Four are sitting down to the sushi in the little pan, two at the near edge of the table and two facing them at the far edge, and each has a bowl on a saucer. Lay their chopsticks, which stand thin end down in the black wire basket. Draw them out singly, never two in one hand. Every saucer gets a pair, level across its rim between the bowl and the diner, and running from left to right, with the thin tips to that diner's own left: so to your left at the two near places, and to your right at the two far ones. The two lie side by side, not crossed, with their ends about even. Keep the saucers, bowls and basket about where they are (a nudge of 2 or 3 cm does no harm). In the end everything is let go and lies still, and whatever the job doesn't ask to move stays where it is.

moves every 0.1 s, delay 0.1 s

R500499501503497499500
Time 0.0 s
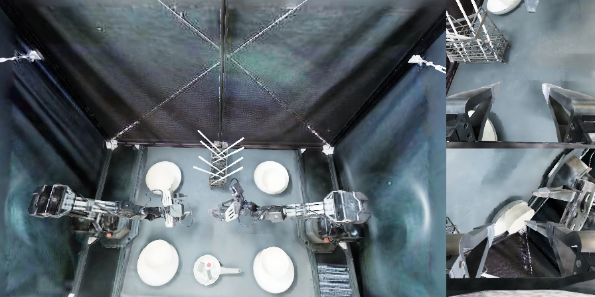C563 R497771319416550523446434448062 L470781325567565535487464592062

R501498501505494497500
R505497506515484492491
R508493512523475488491
R509488516528472486491
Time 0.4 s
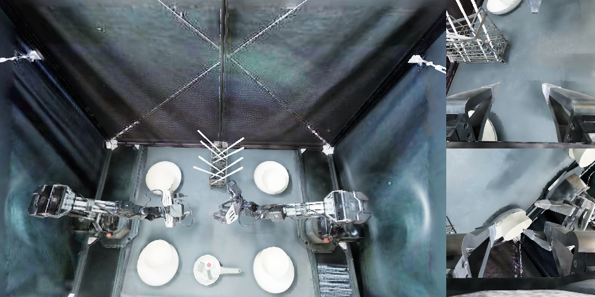C563 R498773318418555516450445433056 L470781325567565535487464592062

R505485514521481490495
R506485513524479488500
R509484515532475483495
R511482519537473480495
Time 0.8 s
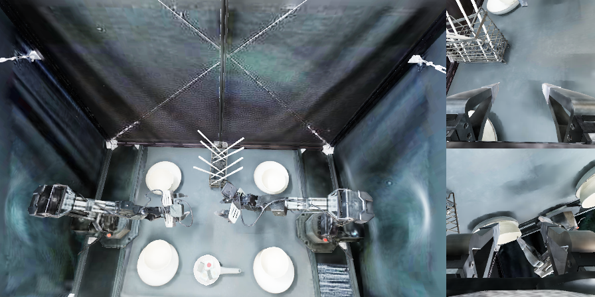C563 R502773320426566510467477408048 L470781325567565535487464592062

R512481522539475478493
R512480522540476477495
R512480520540479476500
R513481519539481475500
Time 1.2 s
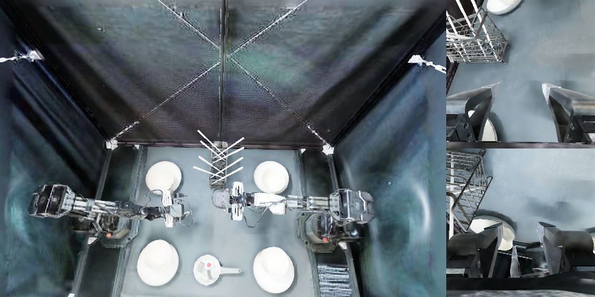C563 R508770327443579523499527404041 L470781325567565535487464592062

R512483519539485474500
R512484520539488473500
R512482520539490473500
R511482519539492474500
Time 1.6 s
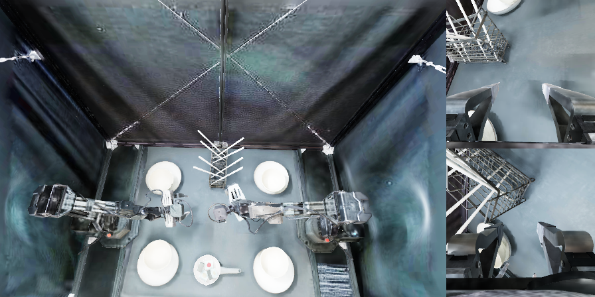C563 R514767333464578552533562429040 L470781325567565535487464592062

R511480520539496475500
R510479519539498475500
R511478519539501475500
R512478519539503476500
